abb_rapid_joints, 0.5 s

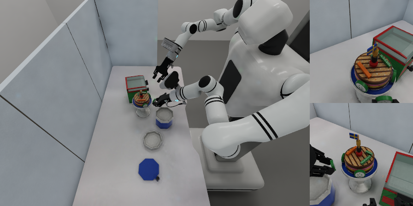R joints 0 76 -103 -110 72 47 -24, 368 -222 172, 54 45 -71, 64 -76 0, 37. L joints -51 -111 146 103 171 73 114, 371 -56 151, 59 -37 -72, -52 -86 2, 29. Camera 375 431 730, 0 -64 -77, -100 -1 0
T_ROB_R: MoveAbsJ [-0.3,75.9,-103.2,-109.9,72.2,47.3,-24.1], vmax, fine, tool0;
T_ROB_R: g_MoveTo 36.9;
T_ROB_L: MoveAbsJ [-50.9,-110.8,145.7,103.5,171.1,72.7,113.8], vmax, fine, tool0;
T_ROB_L: g_MoveTo 29.0;

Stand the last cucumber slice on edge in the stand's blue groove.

T_ROB_R: g_MoveTo 36.4;
T_ROB_L: MoveAbsJ [-69.8,-122.8,137.5,86.9,165.8,87.6,101.3], vmax, fine, tool0;
T_ROB_L: g_MoveTo 18.2;
